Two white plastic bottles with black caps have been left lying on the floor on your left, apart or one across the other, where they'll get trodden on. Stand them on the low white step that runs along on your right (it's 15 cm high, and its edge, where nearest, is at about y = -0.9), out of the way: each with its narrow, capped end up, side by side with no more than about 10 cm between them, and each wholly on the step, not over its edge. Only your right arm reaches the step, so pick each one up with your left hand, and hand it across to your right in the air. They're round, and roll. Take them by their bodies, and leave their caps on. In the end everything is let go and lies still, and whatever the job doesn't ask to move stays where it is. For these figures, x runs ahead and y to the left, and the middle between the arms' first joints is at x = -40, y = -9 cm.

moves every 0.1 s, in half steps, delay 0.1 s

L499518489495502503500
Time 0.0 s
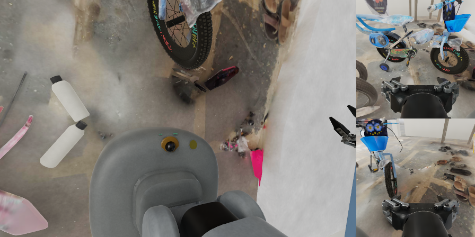C613 R663570245473559576594502533104e635529108 L438571254534560572591497459104e452531119

L497536479492502506500
L498554467488504507500
L498562460485504509500
L498564458483504510500
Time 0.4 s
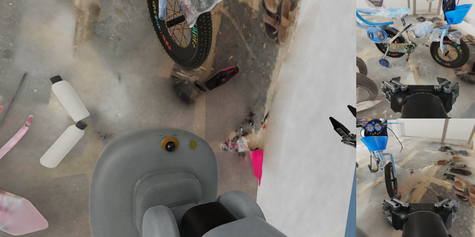C613 R663570245473559576594502533104e635529108 L437578250533566568590499457104e452529117

L498564460483504508500e484470490
L498564460483506508500e482470491
L497566456483506510500
L498564458483506510500
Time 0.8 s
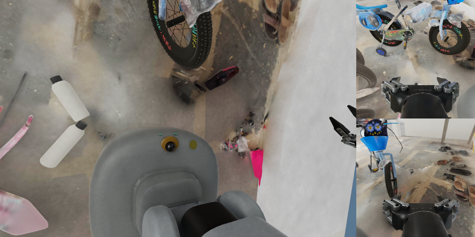C613 R663570245473559576594502533104e635529108 L437590242530575559589501454104e449524115

L498564458483504508500
L498562458483504508500
L499564454483504508500
L497562456483506508500
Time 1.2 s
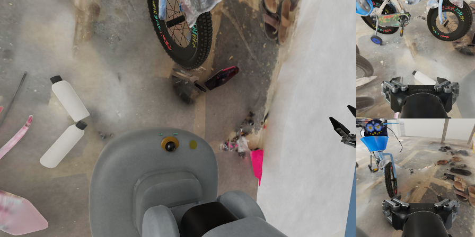C613 R663570245473559576594502533104e635529108 L436603235526583549587502451104e448521115

L497564454483506508500
L497562456483504508500
L499562454483504508500
L497562456485506509500
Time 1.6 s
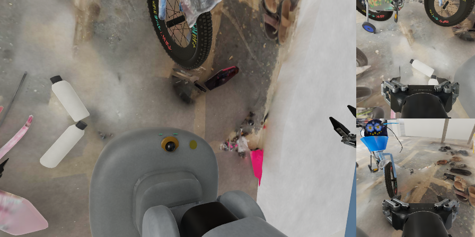C613 R663570245473559576594502533104e635529108 L436615227522589539585502448104e445520115

L497562454483506508500
L497562454483504508500
L499562456485504509500
L499562456486504507500
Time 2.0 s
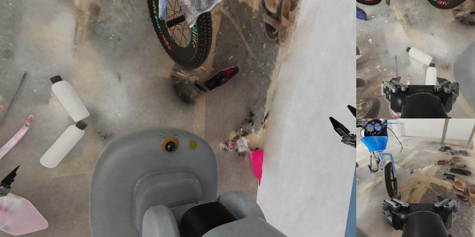C613 R663570245473559576594502533104e635529108 L435626219518594530583502445104e443519117

L499560456486504507500
L496560458485504509500
L499562456486506507500
L498562458488506507500
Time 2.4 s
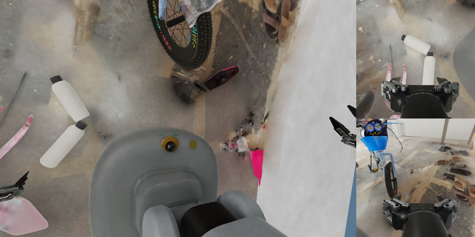C613 R663570245473559576594502533104e635529108 L434638211513597520582501442104e442521119

L497562456488504507500
L499562456488504507500
L496562458488504507500
L498562458488504505500
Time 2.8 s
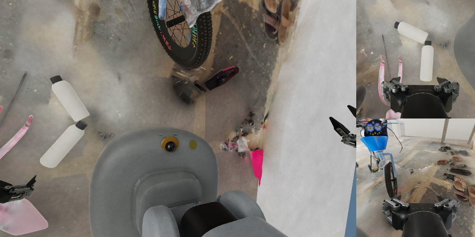C613 R663570245473559576594502533104e635529108 L434650203508599512579501439104e442524121

L498564460488504505500
L500540475493502504500
L503536482493502502500
L499540481493502504500
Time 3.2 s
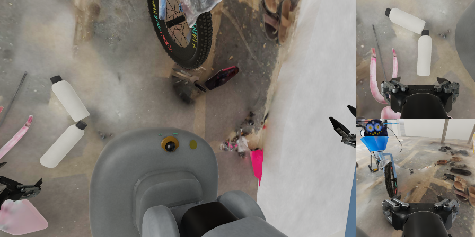C613 R663570245473559576594502533104e635529108 L433661196504600505578500437104e442528124

L499542479493502504500e516526510
L502524486
L504520493
L499522496498502501500
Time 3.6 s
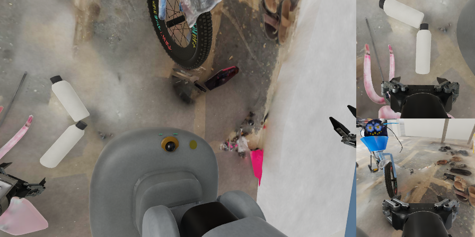C613 R663570245473559576594502533104e635529108 L433668193502600501577499436104e444532127

L500524492
L501520494
L501516494498500501500
L501514496
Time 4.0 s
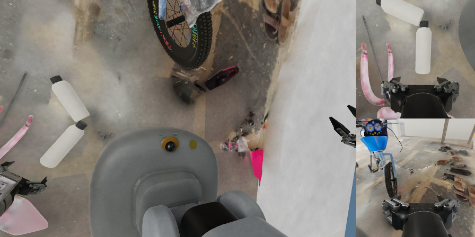C613 R663570245473559576594502533104e635529108 L433672192501600499576499436104e445534128

L500512498498502501500e514516503
L500512494e516516502
L502512499
L499508498
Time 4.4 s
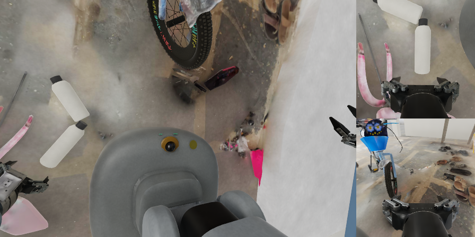C613 R663570245473559576594502533104e635529108 L433674192500600498576499435104e447536129

hold
hold
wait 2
L508518502
L515536506
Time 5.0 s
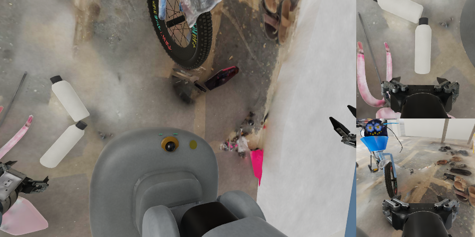C613 R663570245473559576594502533104e635529108 L433675192500600498576499435104e448538130

L525550506
L529556509
L531560508
L529560509
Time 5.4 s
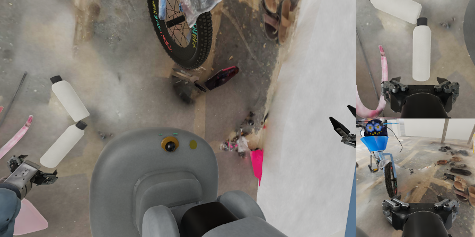C613 R663570245473559576594502533104e635529108 L438685194500600498576499435104e451544134

L516536502
L510532501
L504538501
L510542501e524528527
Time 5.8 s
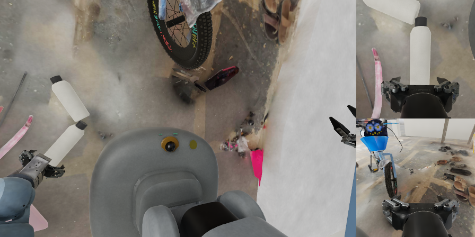C613 R663570245473559576594502533104e635529108 L441693195500600498576499435104e455549139

L504524499e519518515
L502518499
L498520501
L498520500
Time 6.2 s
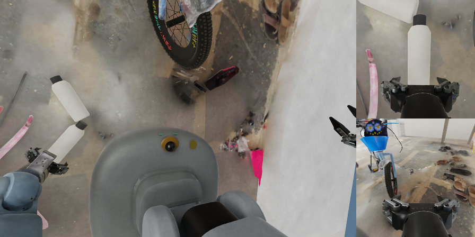C613 R663570245473559576594502533104e635529108 L442699195500600498576499435104e458552143

L500516498
L500514498
L502514499
L500512498
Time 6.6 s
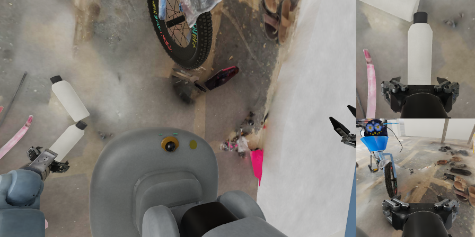C613 R663570245473559576594502533104e635529108 L442702195500600498576499435104e459554146

L500512498
L500510500
L500506500500502502460
L500502498500502502460
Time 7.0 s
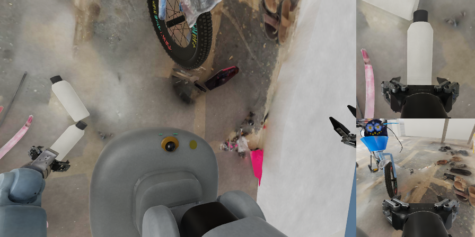C613 R663570245473559576594502533104e635529108 L442704195500600498576499435100e460555147

L502500499500500500460
L500500498500500500460
L500500500500500500460
L500500500500500500460
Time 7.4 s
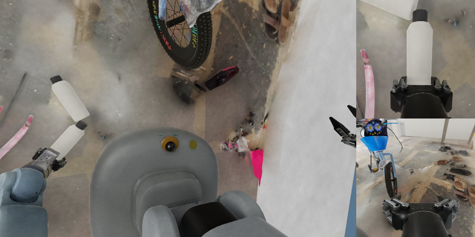C613 R663570245473559576594502533104e635529108 L442704195499600498575499434064e460555147

L500500500500500500460
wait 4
L502472500
L503444503
L507428512
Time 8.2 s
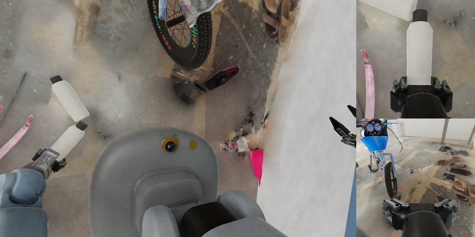C613 R663570245473559576594502533104e635529108 L443701194499600497576499434064e459554145

L512426519503502497490
L517426521503502495490
Re510486494 L505452514
Re510484492 L514454518503506497490
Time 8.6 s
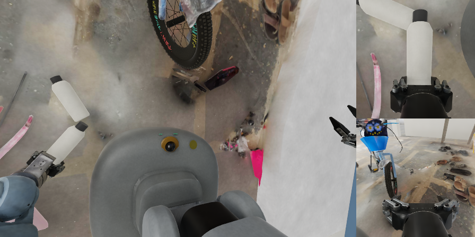C613 R663570245473559576595502533104e636528108 L445688196501600498575498434064e455547136

L522442518502508492490
L523430524503508488490
L513452520502506492490e498486483
L518454519504506493490e502490484
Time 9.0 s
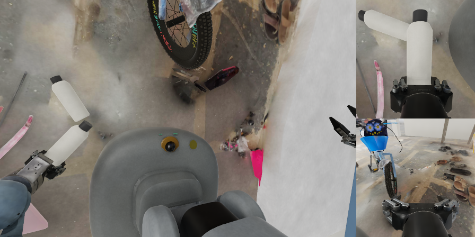C613 R663570245473560575594502533104e636527107 L449677199507600499571494430064e452542132

L533446523505508489490
Re510484494 L532436527505510487490
Re510482494 L519456523504508491490
L524460521504508491490
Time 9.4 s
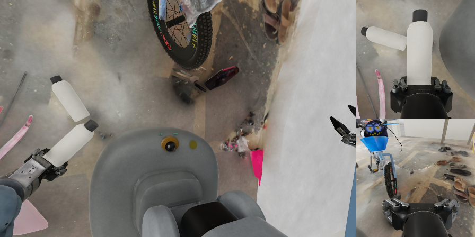C613 R663570245473559576594502533104e637526107 L455667203515599500567490426064e450539129

L538452522503508488490e498492493
L542442529505510487490e498494493
L526460525504506491490
L529464522504506491490
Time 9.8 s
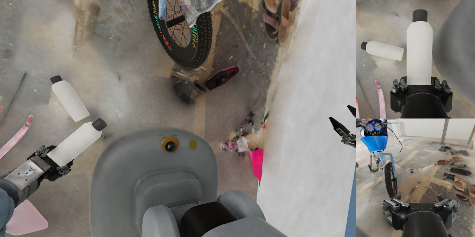C613 R663570245473560576594502533104e638525106 L462658207523597502562487423064e449538128

Re510484494 L541458525505508489490
Re510484494 L552452530506512485490
L533466523504508491490
L533470523504506491490
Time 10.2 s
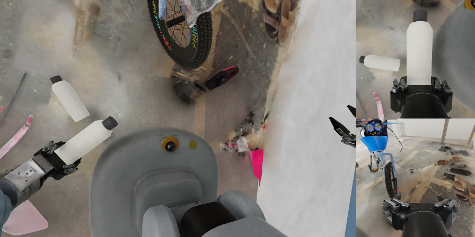C613 R663570245472560575594502533104e639523106 L470650211531595503556484419064e448537129

L549464527505508487490
L541470525507508489490e507510504
R496502501500498502500 L543472524507508489490e509512504
R490504499498496501500 L551470526505508487490
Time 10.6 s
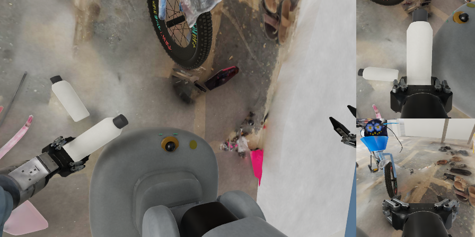C613 R663570245472559575594502533104e639523106 L479644214538592504551482416064e448537129

R480510499493492502500e524478502 L559468534506510485490
R471516499493488504500e533474507 L564470531508510486490
R468520498490486506500 L564472531508508486490
R466522497490486508500 L567474528506508485490
